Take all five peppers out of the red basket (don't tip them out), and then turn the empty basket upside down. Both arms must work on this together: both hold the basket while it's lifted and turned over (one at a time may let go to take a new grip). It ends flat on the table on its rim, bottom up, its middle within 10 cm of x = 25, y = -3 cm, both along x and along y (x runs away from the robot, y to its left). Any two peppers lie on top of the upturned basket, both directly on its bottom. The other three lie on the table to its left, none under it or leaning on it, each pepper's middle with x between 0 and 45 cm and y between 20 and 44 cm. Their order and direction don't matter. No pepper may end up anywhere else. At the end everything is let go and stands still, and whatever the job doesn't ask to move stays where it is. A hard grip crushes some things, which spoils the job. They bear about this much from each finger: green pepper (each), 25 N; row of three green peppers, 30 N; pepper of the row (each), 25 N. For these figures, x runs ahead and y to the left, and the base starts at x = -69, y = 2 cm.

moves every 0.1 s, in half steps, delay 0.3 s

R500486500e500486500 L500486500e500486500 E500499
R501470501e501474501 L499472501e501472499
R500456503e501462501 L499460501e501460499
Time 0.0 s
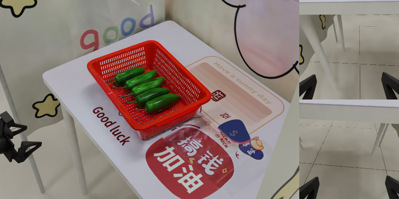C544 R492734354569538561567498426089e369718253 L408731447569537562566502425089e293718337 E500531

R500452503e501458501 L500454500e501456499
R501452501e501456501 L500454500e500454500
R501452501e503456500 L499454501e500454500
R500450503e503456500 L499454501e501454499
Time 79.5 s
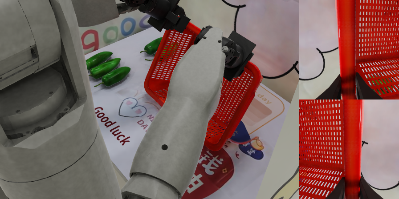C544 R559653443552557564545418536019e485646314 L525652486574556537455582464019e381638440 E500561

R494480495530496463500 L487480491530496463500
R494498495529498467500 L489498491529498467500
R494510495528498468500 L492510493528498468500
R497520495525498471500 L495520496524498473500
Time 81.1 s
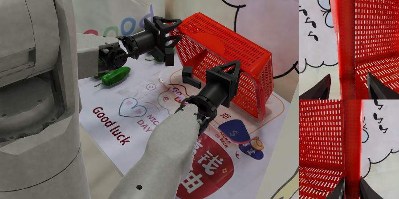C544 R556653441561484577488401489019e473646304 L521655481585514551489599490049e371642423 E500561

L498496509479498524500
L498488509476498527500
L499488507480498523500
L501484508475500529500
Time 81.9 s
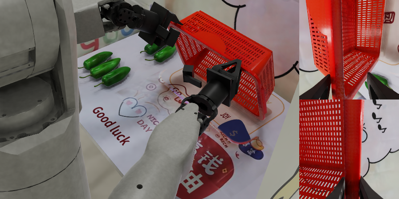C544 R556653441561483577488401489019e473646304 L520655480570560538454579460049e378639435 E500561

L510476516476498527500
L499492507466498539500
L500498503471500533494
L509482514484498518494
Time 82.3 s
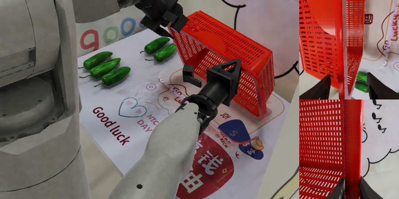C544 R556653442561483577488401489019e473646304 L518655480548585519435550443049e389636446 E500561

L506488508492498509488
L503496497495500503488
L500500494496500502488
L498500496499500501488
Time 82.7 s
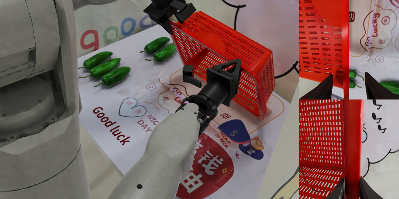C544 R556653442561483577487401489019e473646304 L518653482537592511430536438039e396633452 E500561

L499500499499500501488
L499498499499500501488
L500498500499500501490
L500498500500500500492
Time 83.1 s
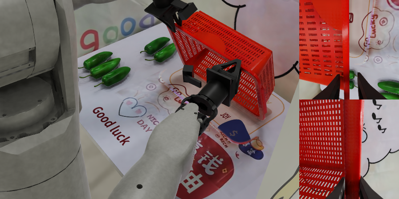C544 R556653442561483577487401489019e473646304 L518654481537592510429534438018e397633452 E500561

L499500499500500500495
L500498500500500500495
L500496500500500500495
L500496500500500500495
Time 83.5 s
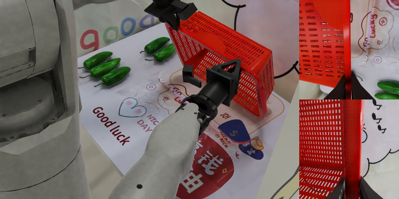C544 R556653442561483577487401489019e473646304 L518654481536593509429534438007e397633452 E500561

R500498500497500503532 L500498500500500500504
R500498500496500504532
R500502500491500508522 L501496501
R500510497487500512500 L504492501
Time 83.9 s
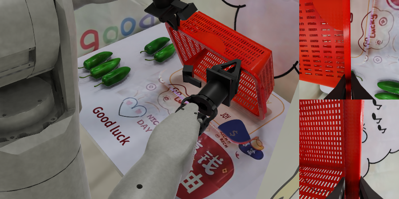C544 R556652442561483577488401489028e473646304 L518654481536593509429533438006e397633452 E500561

R500512494475500526500 L503492500
R498514493463500539500 L503494500
R499506492460500542500 L501494501
R501502493474500530500 L501496501
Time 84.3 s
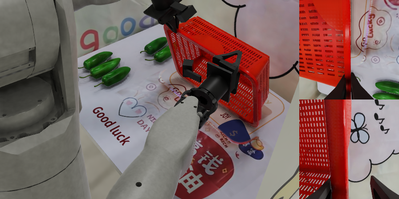C544 R556652443562502578502400501049e474646304 L518655481535593509429533438006e397633452 E500561

R505500494474500530500 L501496501
R504506493475500526500 L500496500
R502502494472500529500
R502502494476500524500
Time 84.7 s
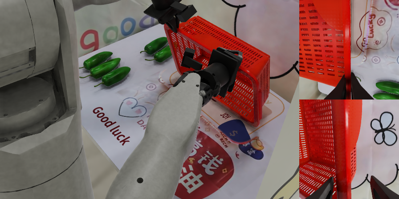C544 R555653442558530576524405520049e476646304 L518655481536593509429533438006e397633452 E500561

R504502496471500530500
R504504493476500524500
R504498496468500533500
R501504493461500541500
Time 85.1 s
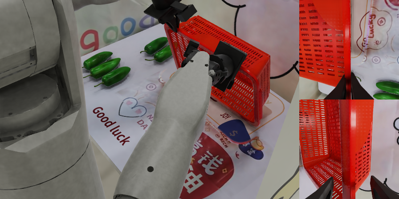C544 R554655442549555568542417537049e482646309 L518655481536593509429533438006e397633452 E500561

R501498499470500534500
R510486504474502530500
R498504493461502541500
R497506497468500533494
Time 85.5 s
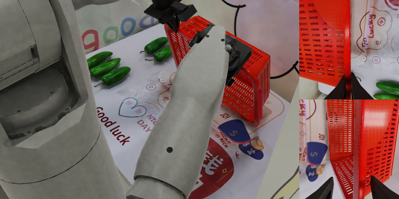C544 R555654441533577554558438553049e492644318 L518655481536593509429533438006e397633452 E500561

R506492505483500519494
R499500499489500512488
R495510493492500509488
R495510493496500504488
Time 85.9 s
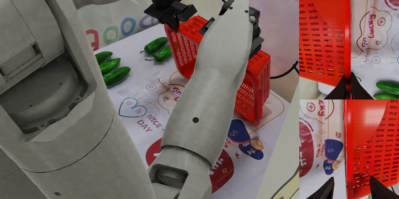C544 R555653441515591537569463562042e501641328 L518655481536593509429533438006e397633452 E500561

R495508493497500503488e511494491
R494508492496500502488e511496491
R498508490496500502488
R502504491496500502489
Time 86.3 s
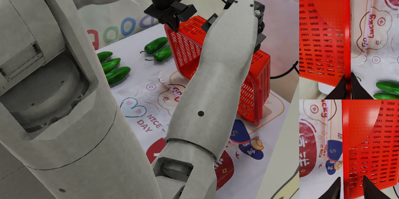C544 R555654441513592537570465562024e502641330 L518655481536593509429533438006e397633452 E500561

R501502496499500501492
R500502497500500500495
R501500499500500500495
R501498499499500499495
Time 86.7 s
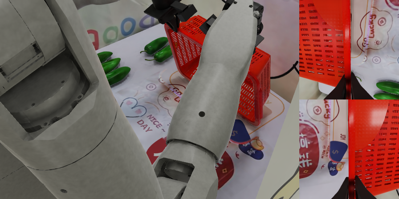C544 R554655440512593535571467563006e503640329 L518655481536593509429533438006e397633452 E500561

R500496500499500499495
R501498499500500500504
hold
hold
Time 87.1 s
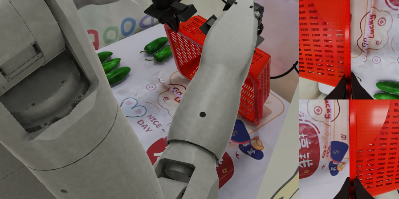C544 R554655440512593535571467563006e503641328 L518655481536593509429533438006e397633452 E500561

hold
R487504488508500491500 L487504488508500491500
R472510475515500484500 L473510476515500484500
R458530463519500479500 L462526461518500476500
R457542464519500479500 L458540466519500479500
R470530476513500485500 L469530475513500485500
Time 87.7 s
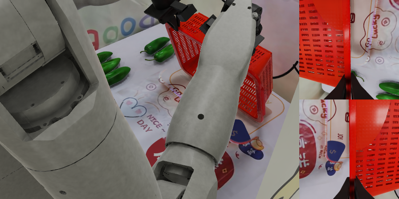C544 R554653439520589541568457560006e500642324 L518654480543589515432543440006e392635449 E500561

R478540480516500482500 L476538479517500481500
R488542489525500472500 L488538492525500472500
R485536487516500482500 L487532491517500481500
R479564479512500487500 L478564480513500485500
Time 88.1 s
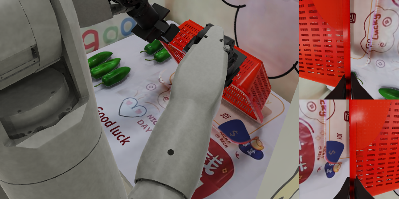C544 R548661435531580552560441554006e488645310 L512661475555580526440559446006e378638439 E500561

R494566492525500474500 L493568493525500472500
R488588487531500468500 L490586491529500467500
R473614476521502476500 L475620477524500473500
R479584481512502487500 L478580486513500488500
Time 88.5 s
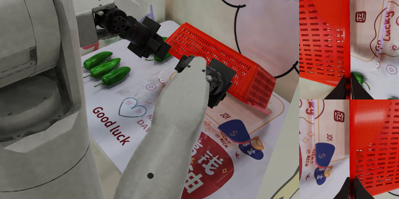C544 R548667435547559565545420540006e478645301 L512667475570559539455580460006e369640428 E500561

R476576482515500486500 L476574484515500486500
R482574484524500476500 L484566488525500472500
R475596477520502478500 L473594482521498476500
R470610471511504488500 L467610474512498487500
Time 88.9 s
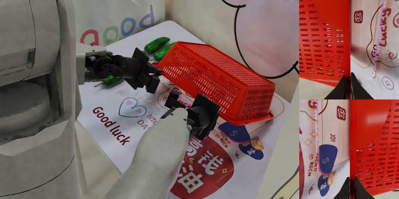C544 R544684431555542573532409528006e468645295 L509684472579542545468590472006e364641416 E500561

R483572483503504497514 L482572487503498497514
R498542496493502507508 L497538500495498506508
R503526503491502513508 L503522505491498510508
R503524503490502515500 L500524506489500512500
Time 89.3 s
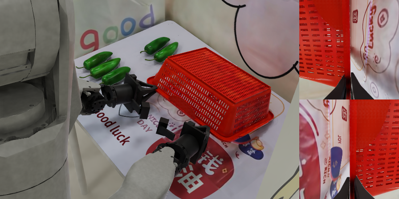C544 R539703427559527576520404519009e463645295 L504703467583527549479596482009e365642411 E500561

R500526500488502516506 L496526502488500513506
R499522501488502516505 L497522500488500513505
R499510501490502515511 L497512500489500512511
R500498500491502513509 L499500501491500510509
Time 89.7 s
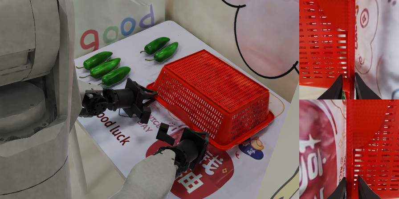C544 R540709426556538573528408526018e464645297 L504708468580538547471592474018e366643411 E500561

R496486499494502510520 L497486500493500507519
R496480496495502509516 L494478498495498506515
R489472488495502506514 L487472491495500506513
R485470481496502504507 L481470486496500504507
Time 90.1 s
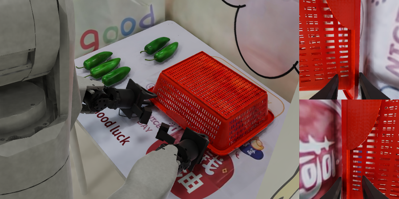C544 R538710427552548570536413533034e464645297 L503710467576548543463587468035e366642412 E500561

R481472473 L469472486
R481476467 L462478488
R487452446 L449456498
R493428427 L438430507
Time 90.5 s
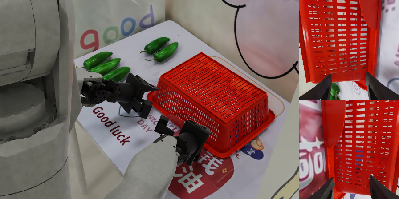C544 R536704425551551569539414534047e463644292 L502703465575550542462586466047e361641413 E500561

R508410422499502501506 L442414532496496499506
R515410423499500501506 L452416548491492498506
R511428445500500500505e496474444 L477444562478480489505
R508450464e494482465 L496468568468470482500
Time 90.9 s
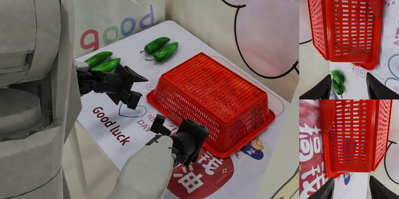C544 R535691413551552569539415535049e462640281 L492690466575551542462585464050e352637413 E500562

R498482485 L515492567456464477500
R491496498 L527502566452460476500
R494502498 L531504573450458475500
R497502497 L532500579452458473500
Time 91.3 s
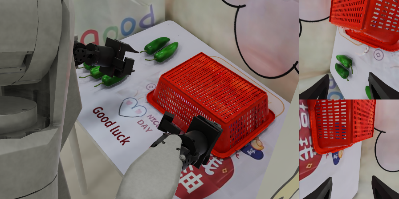C544 R538679405552551568538414535053e462637272 L490681481573552545480578441053e353638412 E500562

L532498576452458473500
L532500576453458475500
L534500573452460473500
L536500574452460473500
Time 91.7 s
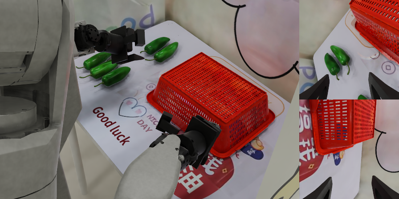C544 R538680405552551568539415535053e462637271 L494682498568555548515554417053e372644406 E500562

L533498572455462476500
L535496566457464476500
L530496545468474482500
L523498528478484489500
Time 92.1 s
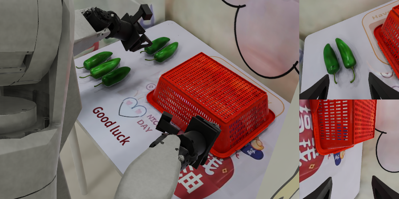C544 R538680405552551568539415535053e462637271 L498682514564560548547520414053e393647404 E500562

L515502508490494494500
L503504503494498498500
L497506497
L496504499
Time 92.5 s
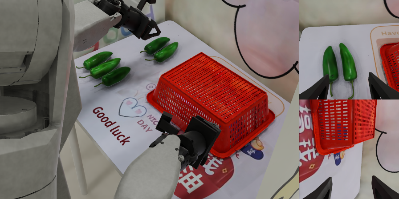C544 R538680405552551568539415535053e462637271 L504681521564561547559500419053e407647405 E500562

L497504497
L496504499
hold
hold
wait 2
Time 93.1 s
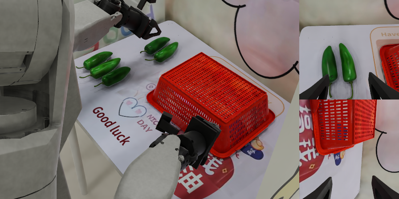C544 R538680405552551568539415535053e462637271 L503681521564561546559500419053e408646406 E500562

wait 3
L509510508499494501500
L518524513497490503500
L539550529496480504500
L563564537495472506500
L574568534493474505500e589474538
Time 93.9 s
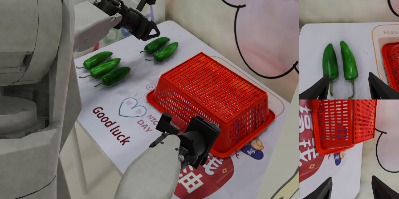C544 R538680405552551568539415535053e462637271 L502686523560564548562500422053e412646406 E500562

L575560529494480500500e573472551
L549548530499492501500
L516542533502494504500
L513524519
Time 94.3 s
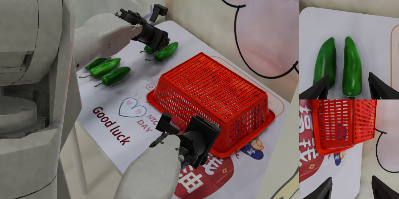C544 R538680405552551568539415535053e462637271 L515701528550568554575498434053e426642411 E500562

L508516512
L509514508e490496526
L508518509e488496529
L505516512
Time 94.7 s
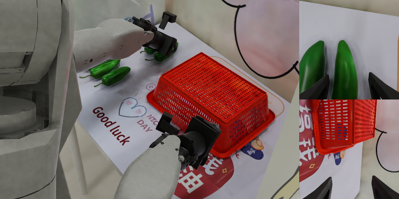C544 R538680405552551568539415535053e461637271 L517709532547569555577499436053e431640418 E500562

L502512515
L509504505501500498495
L507494504501500498495
L505492504501500498492e489498509
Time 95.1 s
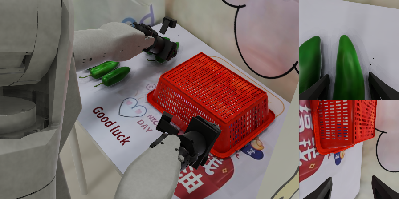C544 R538680405552551568539415535053e461637271 L517714533546569555577500436053e430639421 E500562

L505490504501500498492e487500512
L500490506503500500492
L499490507503500500492
L504486501501500498492
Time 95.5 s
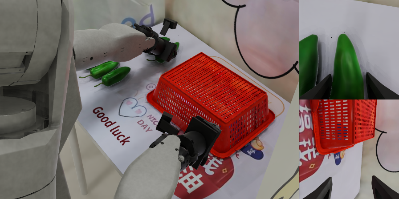C544 R538680405552551568539415535053e461637271 L519714533547569555577499436041e430639423 E500562

L506482500501500498492
L504460498501500498492
L503444497501500498492e470508495
L504414498507500495495e462512488
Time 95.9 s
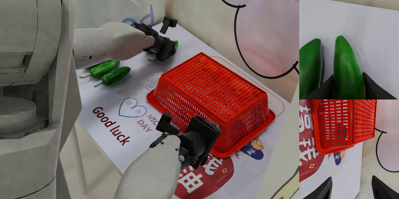C544 R538680405552551568539415535053e461637271 L518712534547568556577500436036e428639423 E500562

L504398495509502492506
L498390499512502489500
L501392496512502489500
L501424493508500494500
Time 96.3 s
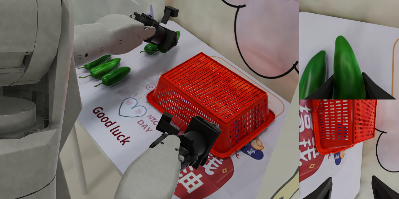C544 R538680405552551568539415535053e461637271 L519697534549565559577500436035e424641420 E500562

L504448493505500497500
L505478491
L505496491e486500507
L505502491e486500507
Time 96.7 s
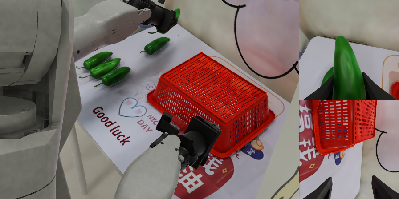C544 R538680405552551568539415535053e461637271 L518679535552557563577500437035e420643417 E500562

L508500491
L502500494
L504500493
L502500494
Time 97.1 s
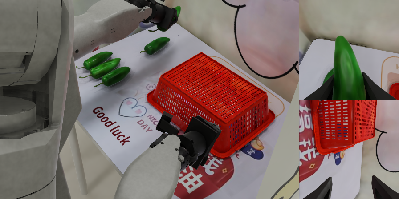C544 R538680405552551568539415535053e461637271 L518679535552557564577501437035e420643417 E500562

L504500495
L503498497
hold
hold
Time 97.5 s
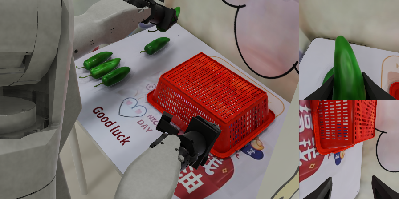C544 R538680405552551568539415535053e461637271 L518679534552558563577500436035e419643418 E500562

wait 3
L510498482500504500500
L520498465500508500500
L542498425500518500500
L559498397498524499500
L567498378500528500500
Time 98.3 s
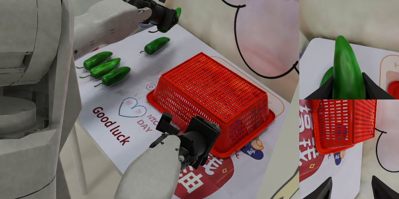C544 R538680405552551568539415535053e461637271 L520680531553558562576500435035e418643416 E500562

L568500374500528500500
L568498374500528500500
L567498378500528500500e489502485
L569496379500528500500e492500491
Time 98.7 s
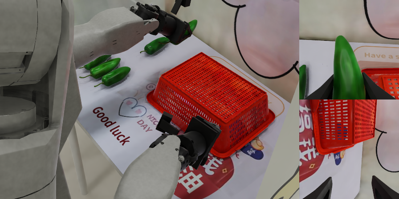C544 R538680405552551568539415535053e461637271 L535680505565558549560500420035e415645411 E500562

L570494378498530499500
L562496387500528500500
L564496388502526501500
L554506409498520509500
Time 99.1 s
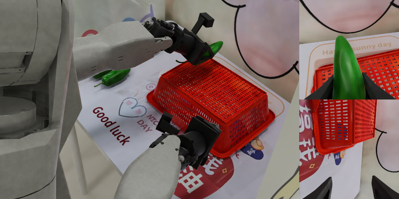C544 R538680405552551568539415535053e461637271 L548680481574558535543499410035e415645407 E500562

L543512434494516516500
L525516471495508517500
L514520499498502514500
L503520508499500507500e507494525
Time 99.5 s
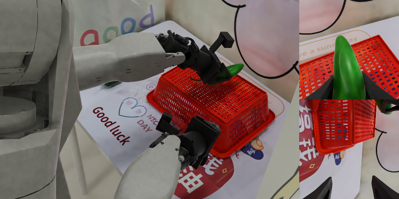C544 R538680405552551568539415535053e461637271 L559684460573565520528499404035e418645407 E500562

L502514504e497496521
L499506504500500500516
L501498508503498500516
L506490505501500498511
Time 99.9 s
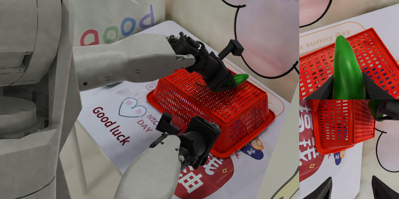C544 R538680405552551568539415535053e461637271 L559688459570569519527499404035e421644408 E500562

L506486502e497496516
L505474504e495498517
L502466504
L481446507504498493500
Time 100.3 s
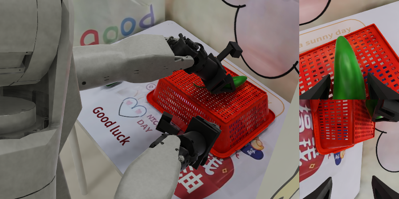C544 R538680405552551568539415535053e461637271 L559688460570569520528499404050e420644410 E500562

L466430502505498486500
L424448508506494484500
L390476513505492486500
L361504527502488494500
